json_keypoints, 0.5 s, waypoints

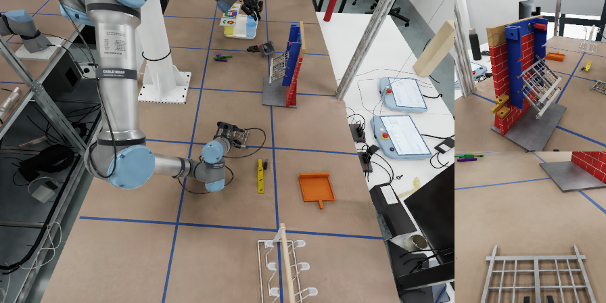R 391 -383 28, 21 74 -64, 96 -28 0, 20. L 498 282 276, 41 -76 -50, -88 -47 0, 21. Camera 403 -1124 972, -2 58 -82, 100 6 1
{"right": {"points": [365.4, -471.5, 104.3, 372.1, -377.3, 27.6, 410.3, -388.3, 27.7]}, "left": {"points": [449.2, 373.3, 336.1, 480.0, 272.0, 276.1, 516.3, 291.5, 275.9]}}

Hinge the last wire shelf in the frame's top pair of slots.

{"right": {"points": [370.2, -457.9, 92.6, 385.7, -366.3, 15.9, 405.1, -371.8, 15.9]}, "left": {"points": [449.2, 373.4, 336.1, 480.2, 272.2, 276.1, 516.0, 291.4, 275.9]}}
